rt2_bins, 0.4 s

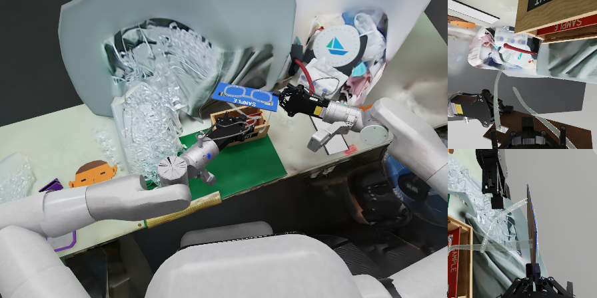R 479 -179 275, 54 84 -9, 35 -12 93, 2. L 431 -78 255, 62 -72 -31, 70 69 -17, 0. Camera 119 20 844, 37 -5 -93, -15 -99 0

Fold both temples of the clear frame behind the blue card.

0 128 128 128 128 128 128 255 119 112 125 128 128 128 255
